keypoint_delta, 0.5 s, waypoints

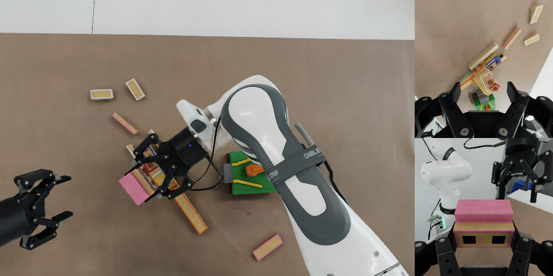R -134 579 -17, -79 15 -60, -61 -9 79, 64. L -291 602 -38, 39 88 28, 4 -33 94, 79. Camera 864, 2 99 15, 100 -2 0

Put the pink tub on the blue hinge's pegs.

R499520515472490533523503470 L500500500500499504500501496
